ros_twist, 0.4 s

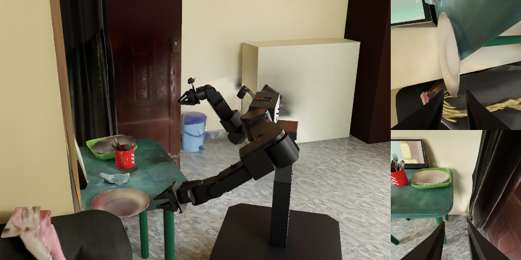R 577 -219 178, 80 53 -28, 56 -83 1, 31. L 414 599 44, 93 3 -37, -37 -1 -93, 30. Base. Camera -69 1862 813, 25 -91 -34, -97 -26 0

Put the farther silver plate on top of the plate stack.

right_twist: {linear: {x: 0.000, y: 0.000, z: 0.000}, angular: {x: 0.00, y: 0.00, z: 0.00}}
right_gripper: {position: 0.030}
left_twist: {linear: {x: 0.076, y: -0.001, z: -0.053}, angular: {x: 0.02, y: 0.01, z: -0.04}}
left_gripper: {position: 0.030}
cmd_vel: {linear: {x: 0.000, y: 0.000}, angular: {z: 0.000}}
